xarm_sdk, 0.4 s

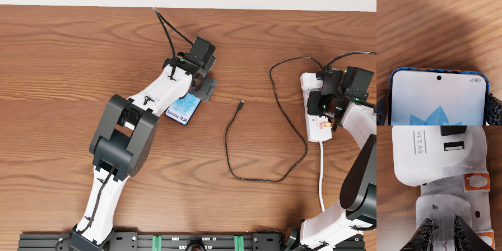R 409 -356 44, 51 -1 -86, -3 -100 -1, 16. L 463 -2 15, 32 -16 -93, -45 -89 0, 76. Camera 29 37 898, 33 -2 -94, 1 -100 2
right.set_servo_cartesian([408.7, -356.0, 43.6, -179.3, -30.5, -2.2])
right.set_gripper_position(147)
left.set_servo_cartesian([463.3, -2.0, 15.0, -179.9, -20.9, -26.8])
left.set_gripper_position(723)

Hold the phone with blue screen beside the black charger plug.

right.set_servo_cartesian([380.3, -340.1, 87.3, -179.9, -32.5, -3.9])
right.set_gripper_position(361)
left.set_servo_cartesian([452.3, 47.8, 47.4, -179.8, -21.4, -19.8])
left.set_gripper_position(334)
